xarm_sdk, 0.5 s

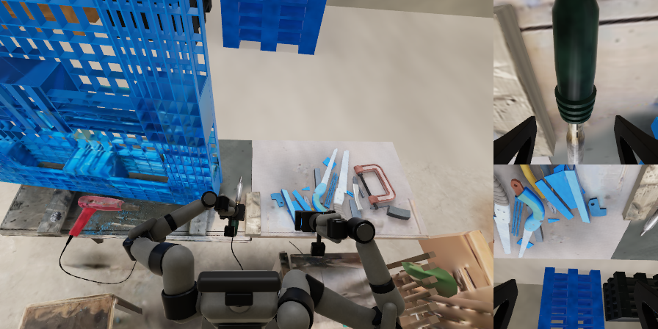R 276 -246 335, 55 2 -84, -1 100 1, 89. L 399 36 79, 21 -8 -98, 10 99 -6, 60. Camera -133 -11 1250, 57 -1 -82, 1 -100 1
right.set_servo_cartesian([276.4, -246.4, 335.1, 179.3, 33.2, -179.6])
right.set_gripper_position(844)
left.set_servo_cartesian([399.1, 35.9, 78.8, -176.7, 12.4, 174.8])
left.set_gripper_position(564)

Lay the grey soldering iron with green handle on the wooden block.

right.set_gripper_position(841)
left.set_servo_cartesian([415.9, 33.5, 60.0, -175.0, 13.2, 175.0])
left.set_gripper_position(568)
